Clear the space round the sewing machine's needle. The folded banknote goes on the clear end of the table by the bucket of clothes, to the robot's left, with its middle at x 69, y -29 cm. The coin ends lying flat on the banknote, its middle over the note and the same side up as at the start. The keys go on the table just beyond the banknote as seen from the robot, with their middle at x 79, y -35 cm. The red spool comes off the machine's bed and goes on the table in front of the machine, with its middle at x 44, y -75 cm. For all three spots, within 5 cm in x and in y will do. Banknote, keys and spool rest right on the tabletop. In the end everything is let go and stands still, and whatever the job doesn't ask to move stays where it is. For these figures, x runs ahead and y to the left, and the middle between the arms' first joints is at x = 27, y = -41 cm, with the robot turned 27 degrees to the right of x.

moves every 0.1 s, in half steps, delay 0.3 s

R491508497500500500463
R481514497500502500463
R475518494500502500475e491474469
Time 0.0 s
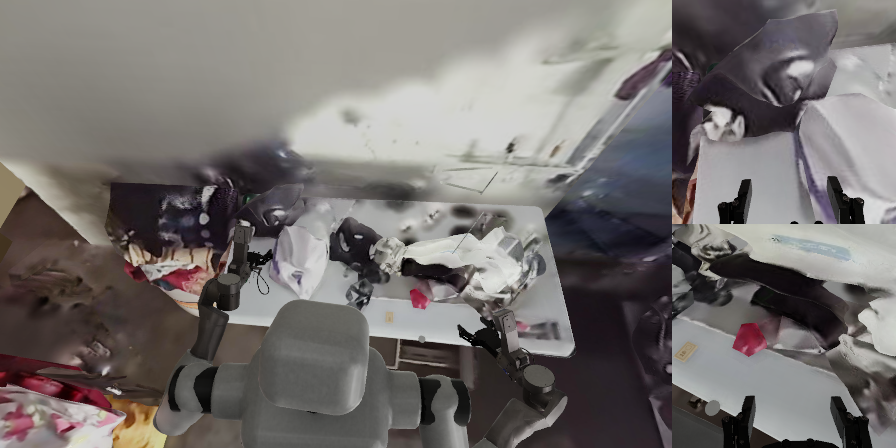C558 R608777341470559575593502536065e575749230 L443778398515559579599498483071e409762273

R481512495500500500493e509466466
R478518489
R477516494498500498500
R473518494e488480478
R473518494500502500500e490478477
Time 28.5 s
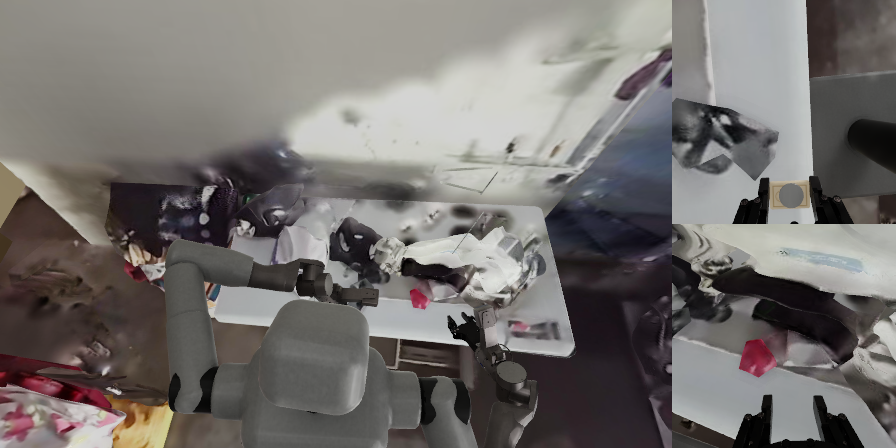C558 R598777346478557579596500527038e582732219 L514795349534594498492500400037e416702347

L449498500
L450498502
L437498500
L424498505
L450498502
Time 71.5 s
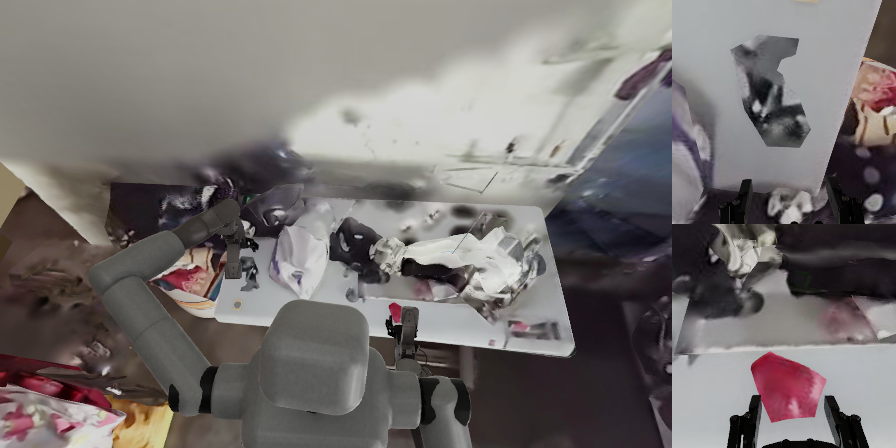C558 R561800350508561579600499491059e574740221 L427789402494599513401496490070e390690331

R494508499
R494508499
R494508501
R496508501
R496508501
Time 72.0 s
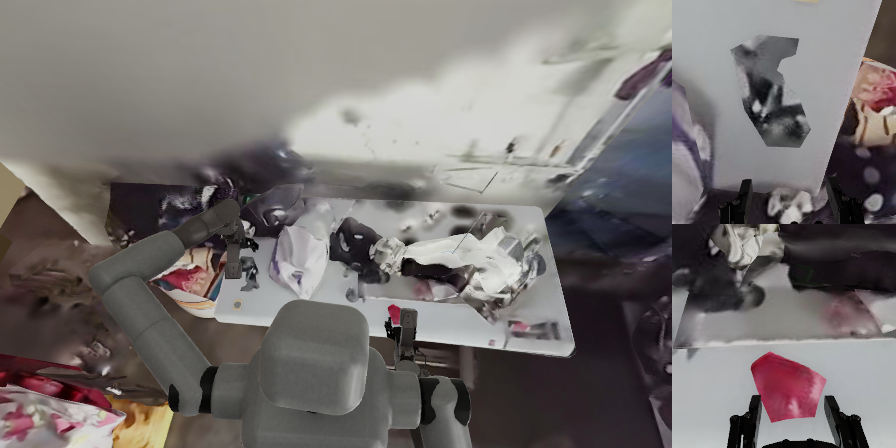C558 R560802349508561579600499491059e574741221 L427789402494599513401496490070e390690331

R496508501
R494508501
R494506501
R496502503500498502514
R496500503500498502512
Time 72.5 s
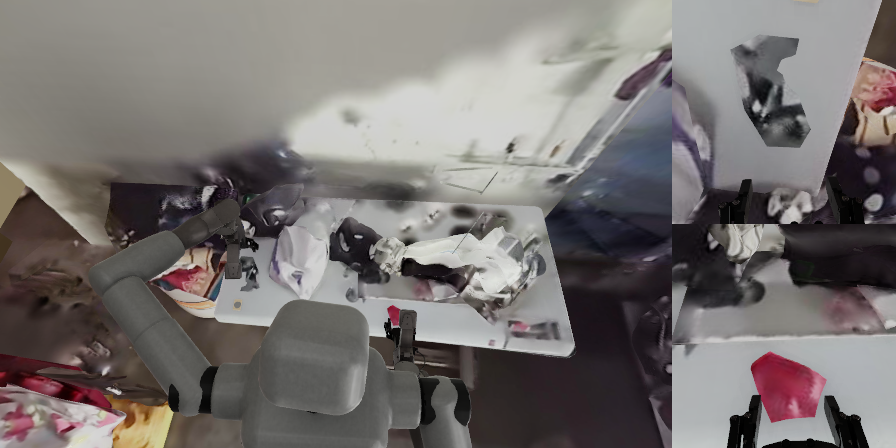C558 R560804349508561579600499491059e574741222 L427789402494599513401496490070e390690331

R500500502502498500511
hold
hold
hold
hold
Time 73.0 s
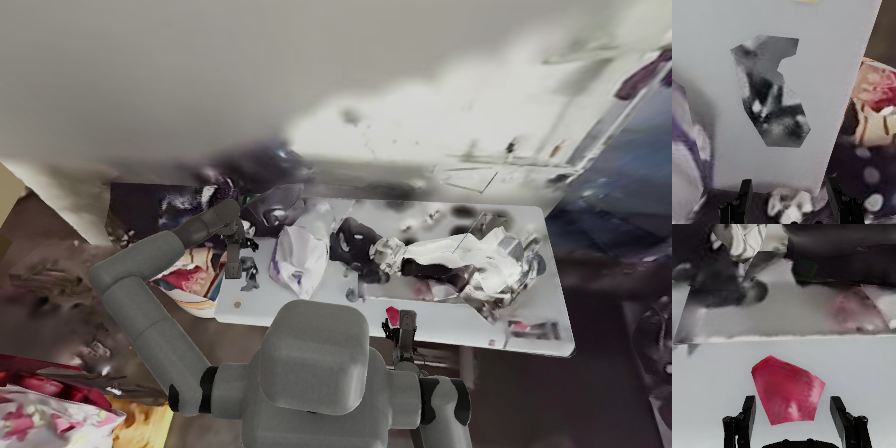C558 R560805349506560579600500492070e574741222 L427789402494599513401496490070e390690331

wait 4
R500480500504500499500
R500460500508500499500
R500442500518502499500
R500436500526502498500
R497466496514500500500
R497492494
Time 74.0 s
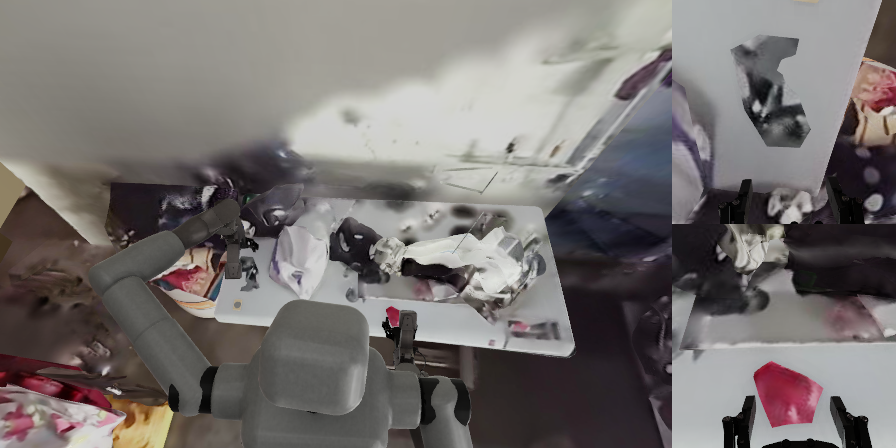C558 R560798350507554584600499492070e575739220 L427789402494599513401496490070e390690331

R498498498
hold
hold
hold
hold
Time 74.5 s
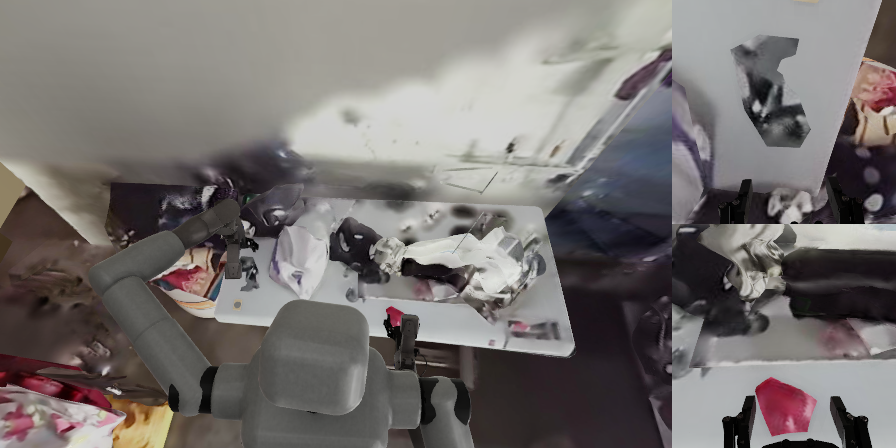C558 R560794349507549587600499492070e575735218 L427789402494599513401496490070e390690331

hold
hold
hold
hold
hold
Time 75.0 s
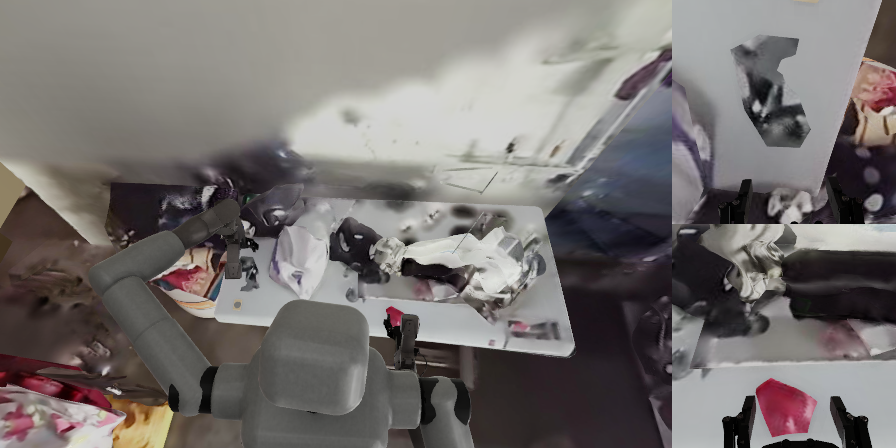C558 R560793349507549587600500492070e575735218 L427789402494599513401496490070e390690331

hold
hold
hold
hold
hold
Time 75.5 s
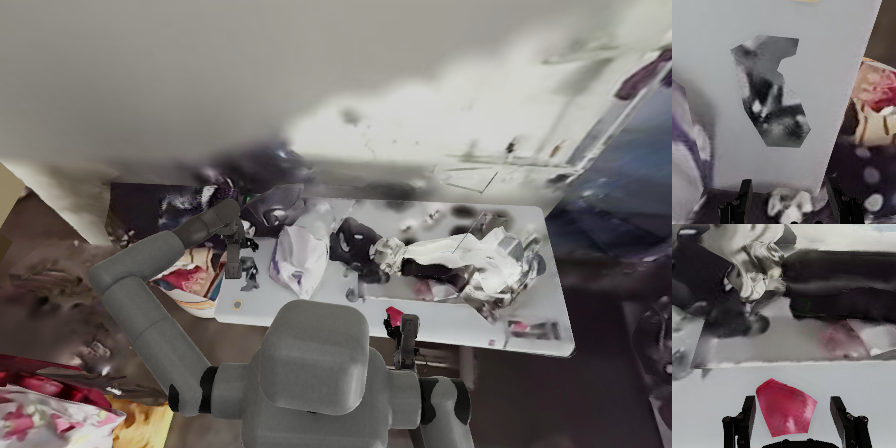C558 R560793349507549587600500492070e575735218 L427789402494599513401496490070e390690331

done
